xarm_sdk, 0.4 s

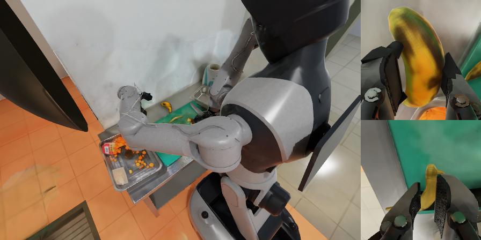R 248 -45 69, 1 8 -100, 99 -14 0, 13. L 565 240 63, 19 -21 -96, -94 -33 -11, 32. Camera -110 461 859, 49 -39 -78, -62 -79 0
right.set_servo_cartesian([247.5, -45.2, 69.3, 179.9, -4.8, 82.1])
right.set_gripper_position(92)
left.set_servo_cartesian([565.5, 240.3, 62.7, -173.6, -15.1, -72.1])
left.set_gripper_position(224)

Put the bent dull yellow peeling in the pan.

right.set_servo_cartesian([260.3, -81.7, 87.3, 180.0, -4.7, 82.0])
right.set_gripper_position(49)
left.set_servo_cartesian([530.9, 264.4, 88.5, -173.5, -15.4, -66.9])
left.set_gripper_position(185)
